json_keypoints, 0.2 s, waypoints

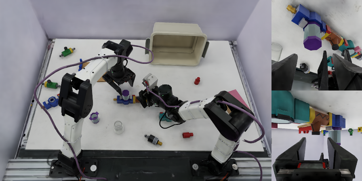R 334 6 77, 66 66 -35, -71 70 0, 51. L 343 87 119, 3 -3 -100, 70 -71 5, 62. Camera -184 49 954, 52 -1 -85, -1 -100 1
{"right": {"points": [255.0, -73.9, 119.4, 359.4, -19.2, 77.2, 308.9, 30.9, 77.3]}, "left": {"points": [339.3, 91.4, 238.6, 371.4, 57.9, 120.6, 314.2, 116.5, 116.9]}}

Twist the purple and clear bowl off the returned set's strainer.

{"right": {"points": [254.1, -75.0, 120.3, 358.3, -19.9, 79.0, 309.1, 29.3, 78.9]}, "left": {"points": [336.6, 86.7, 230.3, 365.0, 58.0, 110.2, 307.1, 115.5, 110.5]}}
